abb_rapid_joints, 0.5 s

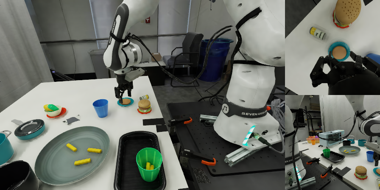R joints -23 32 -15 -124 19 153 -17, 427 -346 32, -1 2 -100, 58 81 1, 78. Camera 365 380 449, -5 -88 -48, -100 8 -4
MoveAbsJ [-22.7,31.8,-14.8,-124.0,19.1,153.1,-16.6], vmax, fine, tool0;
g_MoveTo 77.6;

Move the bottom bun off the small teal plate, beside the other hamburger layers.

MoveAbsJ [-23.3,34.3,-14.0,-123.0,19.8,155.4,-17.0], vmax, fine, tool0;
